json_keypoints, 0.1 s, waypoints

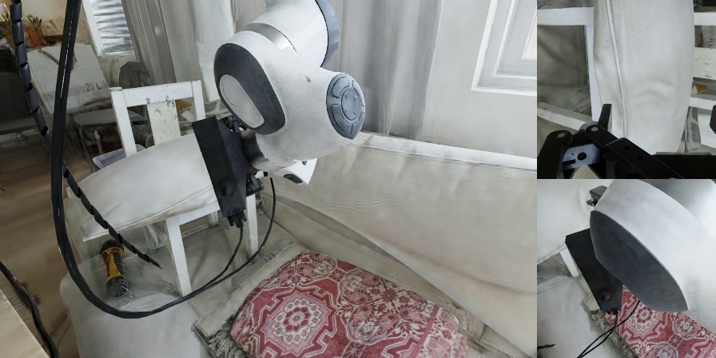R 525 -14 421, 20 86 -47, 18 44 88, 88. Camera 149 -442 668, 69 57 -46, 60 -79 -8
{"arm": {"points": [500.5, -117.2, 477.3, 515.2, -37.9, 373.2, 534.4, 9.7, 468.7]}}

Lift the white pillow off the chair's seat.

{"arm": {"points": [509.7, -122.9, 406.5, 534.5, -22.9, 324.5, 544.9, 1.9, 429.5]}}
